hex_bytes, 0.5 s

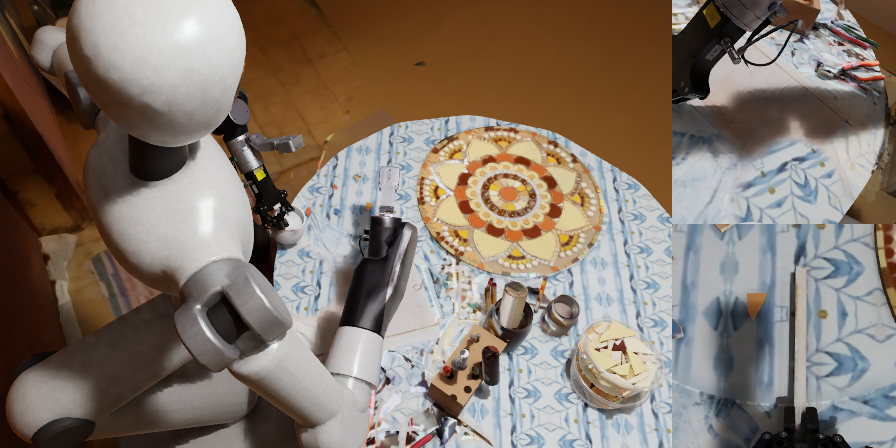R 103 1172 707, 7 84 54, 99 -1 -12, 8. L -122 1107 699, 43 66 -62, -55 -35 -76, 5. Camera 1208, 0 85 53, 100 0 0

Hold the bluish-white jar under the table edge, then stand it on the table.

7AC70D8938468107C8FFF6436D65DF8DD6FD622FFF
